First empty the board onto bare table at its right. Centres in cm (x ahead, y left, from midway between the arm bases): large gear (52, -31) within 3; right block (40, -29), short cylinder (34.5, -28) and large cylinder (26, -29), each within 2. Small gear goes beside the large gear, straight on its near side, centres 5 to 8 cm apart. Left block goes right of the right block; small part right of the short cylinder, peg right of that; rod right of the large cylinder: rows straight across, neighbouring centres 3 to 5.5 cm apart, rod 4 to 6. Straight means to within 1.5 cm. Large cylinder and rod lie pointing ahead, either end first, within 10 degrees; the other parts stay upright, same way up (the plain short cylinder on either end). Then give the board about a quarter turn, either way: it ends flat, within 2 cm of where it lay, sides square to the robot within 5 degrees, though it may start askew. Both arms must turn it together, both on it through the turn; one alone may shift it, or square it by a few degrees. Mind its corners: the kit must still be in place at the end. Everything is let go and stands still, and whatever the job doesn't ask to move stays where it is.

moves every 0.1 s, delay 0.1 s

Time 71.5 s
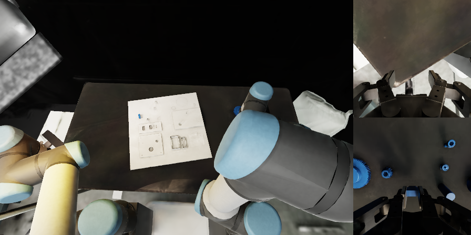C561 R574714356500600500500500400019 L385691301501600500581500442058

R502512497
R501506498
R501504499
R501502499
R501501499
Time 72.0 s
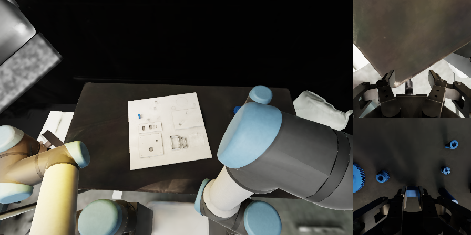C561 R574718355500600500500500400019 L385691301501600500581500442058

hold
hold
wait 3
R500500500500500500514
R500500500500500500514
R500499500500500500514
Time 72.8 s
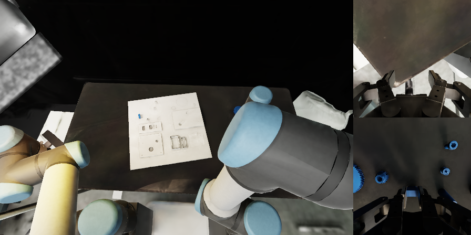C561 R575718355500600500500500400019 L385691301501600500581500442058

R500499500500500500514
R500493500500500500512
R500487500
R497475501
R495465502
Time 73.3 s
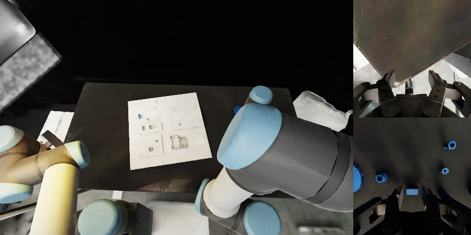C561 R574717355500600500500500400033 L385691301501600500581500442058

R478464505
R461465508
R435475513
R414483516
R398490519501500500507
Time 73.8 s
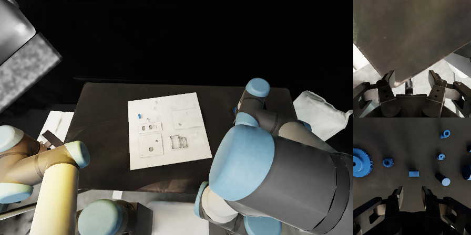C561 R566708356500600499500499400033 L385691301501600500581500442058

R388494520501500500507
R382497520501499500508
R379498520500499500508
R377499520
R377500520
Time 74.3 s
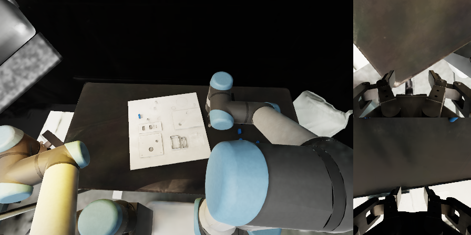C561 R534706362500600500500500400040 L385691301501600500581500442058

R376500520
R376500519
R376500519
R376500519
R376501519
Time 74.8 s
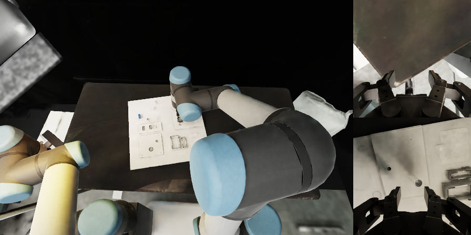C561 R498706369500600500500500400040 L385691301501600500581500442058

R376501519
R382503518
R388504516
R410508512
R430511509
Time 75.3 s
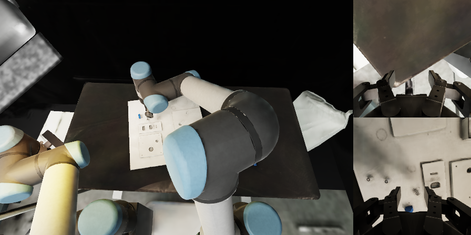C561 R462706375500600500500500400040 L385691301501600500581500442058

R454511505
R472511502
R484508501
R491506500
R494503499
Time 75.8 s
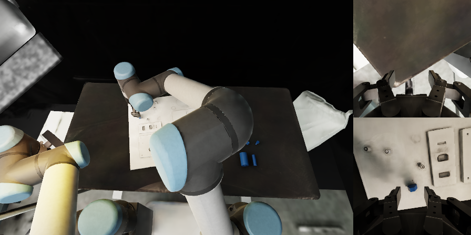C561 R449709376500600500500500400040 L385691301501600500581500442058

R496502499
R496501499
R497501500
R498500500
hold
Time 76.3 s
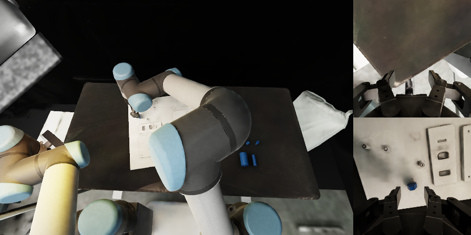C561 R448709376500600500500500400040 L385691301501600500581500442058

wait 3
R500503500500497500500
R500506500500495500500
R500512500500490500500
R500516500500486500500
R500520499500486500500
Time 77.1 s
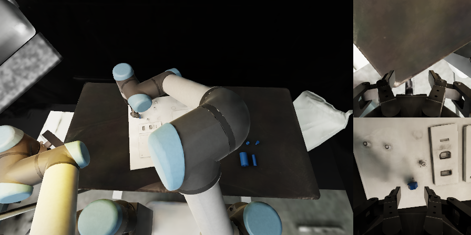C561 R448710376500600500504500400040 L385691301501600500581500442058

R500521499500486500500
R500521498500490500500
R501519498500493500500
R501516498499496499500
R501513498
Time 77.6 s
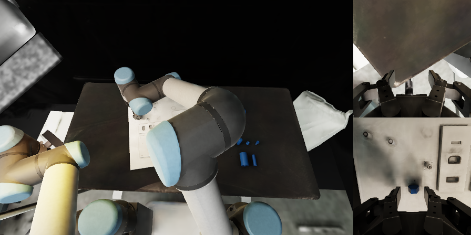C561 R447716377499600501516501401040 L385691301501600500581500442058

R501508498499499499460
R501504498500500500460
R501501499500500500460
hold
R501500499500500500469
